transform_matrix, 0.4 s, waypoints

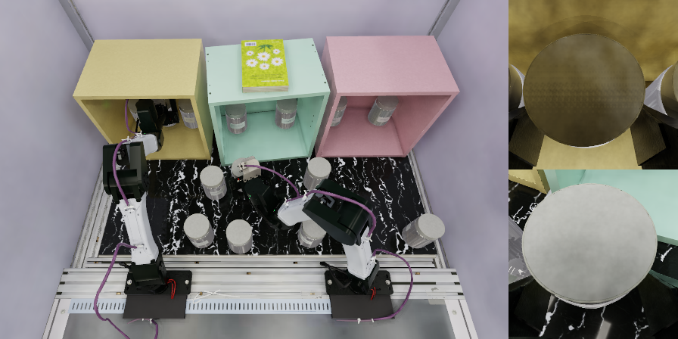R 345 45 50, 87 39 -31, 41 -91 2, 86. L 628 361 85, 96 0 -28, 0 -100 -1, 80. Camera -144 4 974, 49 1 -87, 0 -100 -1
right matrix: 0.275 0.413 0.868 0.345 0.147 -0.910 0.387 0.045 0.950 0.021 -0.311 0.050; gripper: 0.086
left matrix: 0.276 -0.002 0.961 0.628 -0.007 -1.000 0.000 0.361 0.961 -0.007 -0.276 0.085; gripper: 0.080

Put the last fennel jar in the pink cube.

right matrix: 0.263 0.428 0.865 0.347 0.135 -0.904 0.406 0.050 0.955 0.010 -0.295 0.054; gripper: 0.087
left matrix: 0.288 -0.001 0.958 0.627 -0.006 -1.000 0.001 0.360 0.958 -0.006 -0.288 0.082; gripper: 0.049
